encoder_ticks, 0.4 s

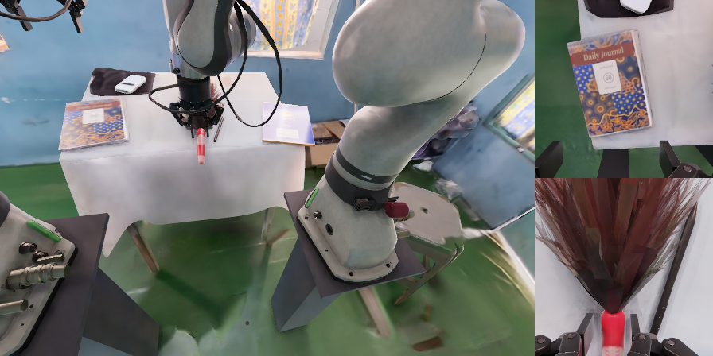R joints 12 17 24 -149 -23 164 59, 324 -19 21, 0 -1 -100, -5 -100 1, 37. L joints 0 -21 -7 -149 -3 128 -6, 400 250 242, 1 0 -100, 0 -100 0, 88. Camera -244 -28 445, 64 -25 -73, -24 -96 12
2187,2247,2316,355,1791,3910,2714,37,2050,1809,1964,354,2018,3499,1981,88

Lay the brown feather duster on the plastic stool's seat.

2188,2252,2310,357,1785,3914,2711,0,2050,1809,1964,354,2018,3499,1981,88
